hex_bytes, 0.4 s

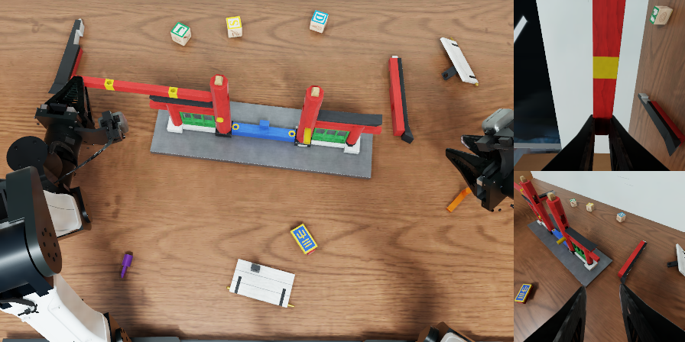R 317 666 274, -55 49 67, 77 -1 64, 34. L -295 731 414, 11 0 99, 0 100 -1, 16. Camera 885, 1 94 33, 100 -1 0

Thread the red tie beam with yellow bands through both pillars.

8008008008008008009F38247F580880280B7F7DDA
